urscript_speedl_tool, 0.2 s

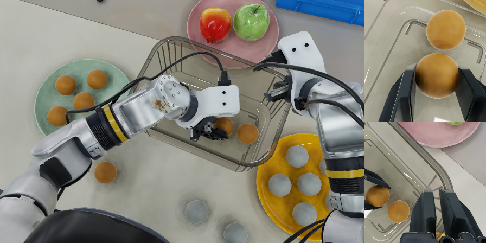R 165 576 290, -23 80 55, 92 0 38, 7. L 84 669 252, 68 74 -3, -2 -2 -100, 33. Camera 695, 0 93 37, 100 0 0

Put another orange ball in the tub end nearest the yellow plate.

speedl(in_tool([0.000, 0.000, 0.000, 0.00, 0.00, 0.00]), a=5) # right
rq_move(255) # right
speedl(in_tool([0.012, 0.012, 0.026, 0.01, -0.01, -0.01]), a=5) # left
rq_move(184) # left
